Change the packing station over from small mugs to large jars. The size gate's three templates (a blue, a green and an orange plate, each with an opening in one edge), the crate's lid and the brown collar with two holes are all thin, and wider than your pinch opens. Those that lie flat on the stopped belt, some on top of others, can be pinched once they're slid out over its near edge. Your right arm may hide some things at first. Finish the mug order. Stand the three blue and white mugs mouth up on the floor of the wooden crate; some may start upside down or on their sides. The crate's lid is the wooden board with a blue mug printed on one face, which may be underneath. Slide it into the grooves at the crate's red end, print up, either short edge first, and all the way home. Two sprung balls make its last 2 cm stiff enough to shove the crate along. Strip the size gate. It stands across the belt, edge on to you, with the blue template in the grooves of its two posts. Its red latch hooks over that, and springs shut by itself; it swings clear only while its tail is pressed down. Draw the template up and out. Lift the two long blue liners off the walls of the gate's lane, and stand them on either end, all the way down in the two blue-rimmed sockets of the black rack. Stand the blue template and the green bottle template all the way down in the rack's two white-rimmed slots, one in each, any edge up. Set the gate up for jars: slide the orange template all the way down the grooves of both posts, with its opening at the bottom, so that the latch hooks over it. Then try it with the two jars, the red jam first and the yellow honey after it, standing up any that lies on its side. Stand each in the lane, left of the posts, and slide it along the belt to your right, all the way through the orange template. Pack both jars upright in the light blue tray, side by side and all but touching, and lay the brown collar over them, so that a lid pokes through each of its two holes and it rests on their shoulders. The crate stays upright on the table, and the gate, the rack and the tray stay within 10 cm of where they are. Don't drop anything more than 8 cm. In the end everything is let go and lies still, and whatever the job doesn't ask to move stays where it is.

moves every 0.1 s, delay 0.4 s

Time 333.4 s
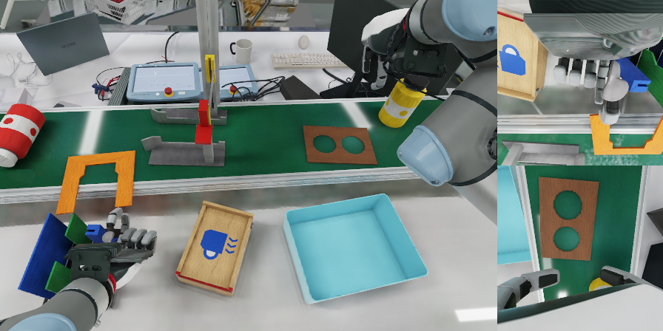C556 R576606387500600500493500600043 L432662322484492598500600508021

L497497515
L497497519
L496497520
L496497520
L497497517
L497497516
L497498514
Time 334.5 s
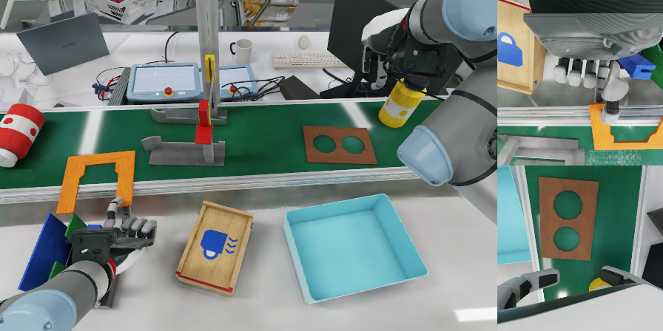C556 R576606387500600500493500600043 L430661329485492598501600508021

L499499502501500500475
L499499501501500500475
L499499501501500500490
hold
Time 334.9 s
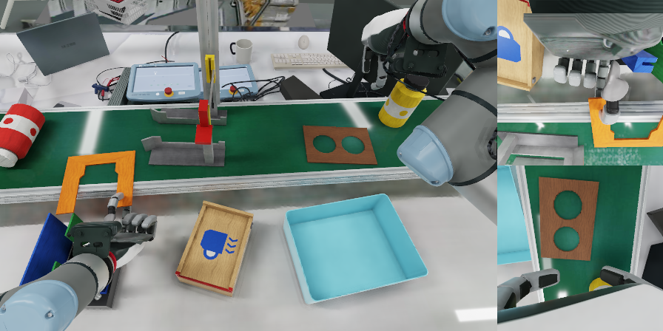C556 R576606387500600500493500600043 L430661332485492598501600508021

hold
hold
L500494498
L500488496
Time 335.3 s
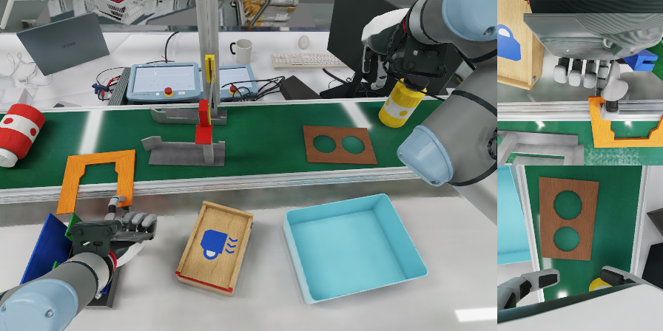C556 R576606387500600500493500600043 L430661332485492598501600509003

L500487496
L501482495
L501480495
L501484496
L501488497
L501492498
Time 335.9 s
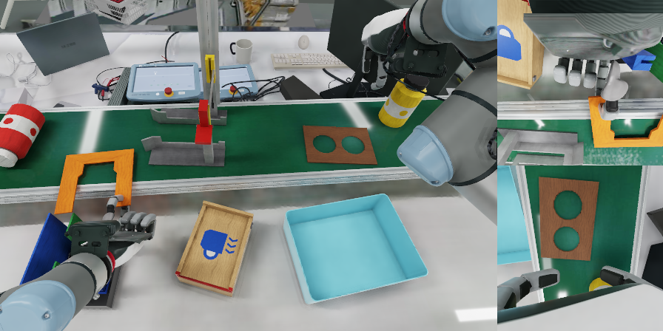C556 R576606387500600500493500600043 L430658332485491598501600509003

L500495499
L500497499
hold
hold
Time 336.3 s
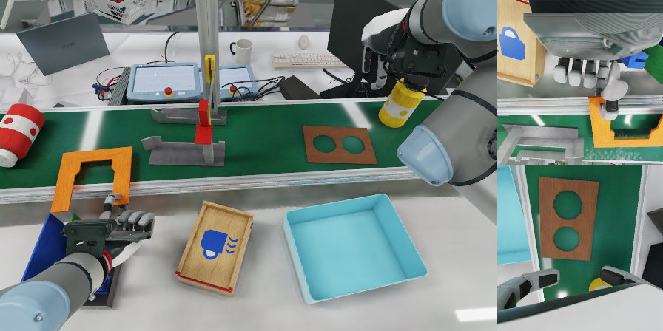C556 R576606387500600500493500600043 L430655331485491598501600509002

hold
hold
hold
L504501491500503503500
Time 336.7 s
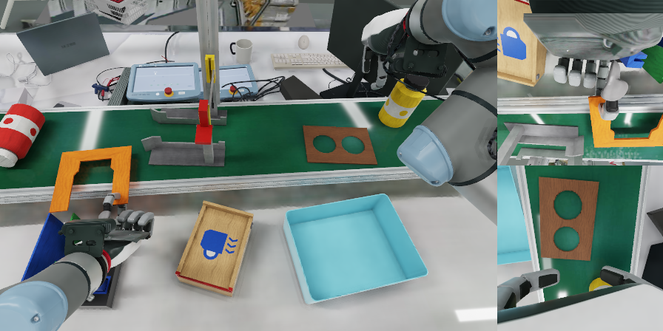C556 R576606387500600500493500600043 L430654331485491598501600509002

L514498470501511511500
L528492444503522520500
L541483423506532528500
L547476415507538531500
L543474426507534527500
L532479447506525520500
L520486468504516512500
